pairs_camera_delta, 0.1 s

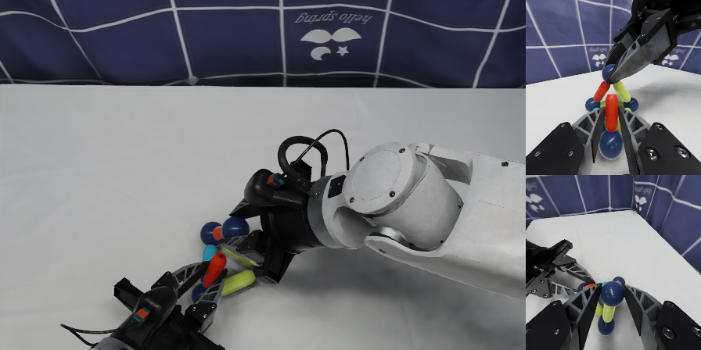R -31 67 784, -68 17 71, 27 -85 46, 34. L -63 125 802, 54 -50 67, 82 51 -28, 18. Camera 815, 0 -48 -88

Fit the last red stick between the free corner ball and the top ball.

R: position x=-7 y=+8 z=-4 rotation rx=-0.3 ry=-0.2 rz=+0.0 grip=-14 | L: rotation rx=-0.1 ry=-0.1 rz=+0.0 grip=-15
